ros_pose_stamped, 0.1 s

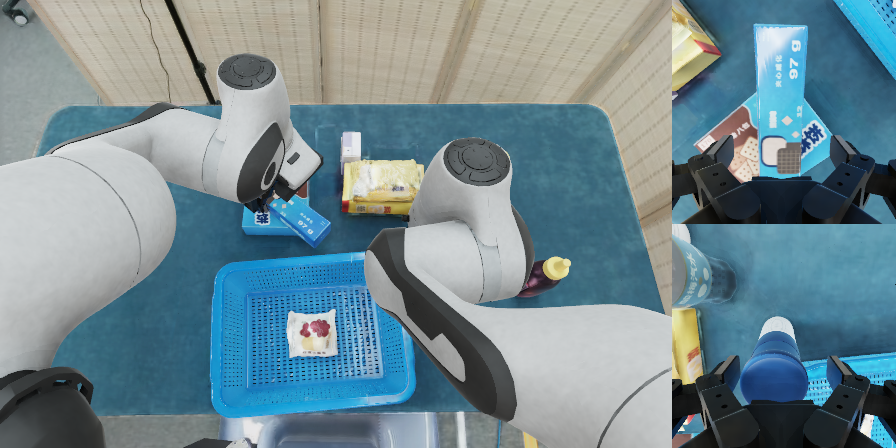R 463 -129 154, -2 -1 -100, -100 -7 2, 75. L 572 139 138, -1 0 -100, -83 56 1, 85. Camera 239 3 854, 36 3 -93, 9 -100 1
right_pose: {position: {x: 0.4632, y: -0.1291, z: 0.1537}, orientation: {x: 0.731, y: -0.682, z: -0.005, w: 0.009}}
right_gripper: {position: 0.0755}
left_pose: {position: {x: 0.5721, y: 0.1392, z: 0.1383}, orientation: {x: 0.471, y: -0.882, z: -0.004, w: 0.004}}
left_gripper: {position: 0.0850}

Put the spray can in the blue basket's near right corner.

right_pose: {position: {x: 0.4701, y: -0.1275, z: 0.1457}, orientation: {x: 0.731, y: -0.682, z: -0.001, w: 0.002}}
right_gripper: {position: 0.0717}
left_pose: {position: {x: 0.5724, y: 0.1391, z: 0.1382}, orientation: {x: 0.471, y: -0.882, z: -0.003, w: 0.003}}
